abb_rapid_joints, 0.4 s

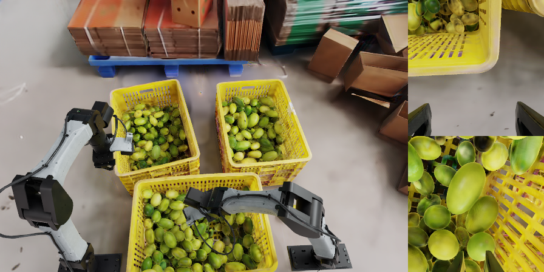R joints 69 123 82 -37 17 -48, 205 -14 199, 34 7 -94, 85 41 34, 17. L joints -10 106 97 -82 0 70, 338 341 356, -1 1 -100, -98 -17 1, 70. Camera -94 27 1163, 54 -4 -84, -4 -100 2
T_ROB_R: MoveAbsJ [68.5,122.6,81.7,-37.3,16.9,-48.3], vmax, fine, tool0;
T_ROB_R: g_MoveTo 17.3;
T_ROB_L: MoveAbsJ [-10.1,106.3,97.3,-81.7,-0.5,70.0], vmax, fine, tool0;
T_ROB_L: g_MoveTo 69.8;

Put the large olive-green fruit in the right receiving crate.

T_ROB_R: MoveAbsJ [74.9,129.8,70.8,-11.6,28.7,-29.3], vmax, fine, tool0;
T_ROB_R: g_MoveTo 54.1;
